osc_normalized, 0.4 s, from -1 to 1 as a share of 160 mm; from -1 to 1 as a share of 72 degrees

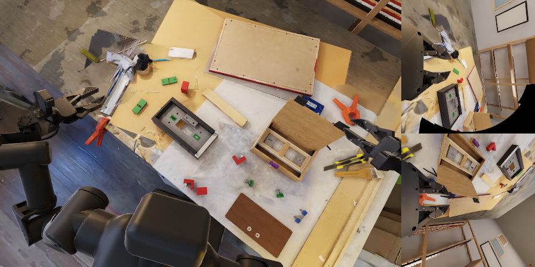R 565 -438 277, 62 54 -57, 70 -5 71, 31. L 377 446 217, 85 -35 -38, -43 -90 -12, 39. Camera 158 -38 957, 27 9 -96, 36 -93 1

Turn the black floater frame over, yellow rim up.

[0.000, 0.000, 0.000, 0.000, 0.000, 0.000, 0.45, 0.066, -0.065, 0.045, 0.193, 0.109, -0.106, 0.29]
